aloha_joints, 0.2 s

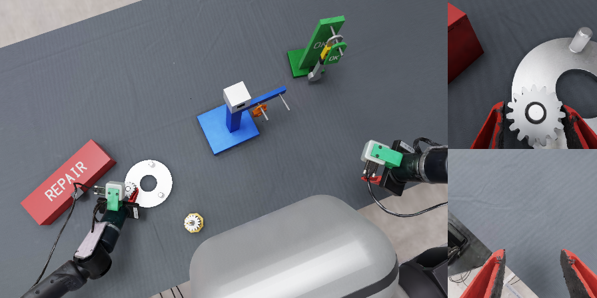R joints 35 75 -13 -15 -66 22, 181 -317 205, 27 26 -93, 69 -73 0, 40. L joints 4 116 -53 93 40 -71, 388 249 26, 65 -39 -65, -51 -86 0, 42. Camera 204 34 919, 21 -9 -97, -39 -92 0
[0.072, 2.026, -0.925, 1.629, 0.703, -1.235, 0.43, 0.605, 1.311, -0.226, -0.265, -1.146, 0.382, 0.40]

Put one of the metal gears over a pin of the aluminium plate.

[0.072, 2.026, -0.925, 1.629, 0.703, -1.235, 0.56, 0.605, 1.311, -0.226, -0.265, -1.146, 0.382, 0.40]
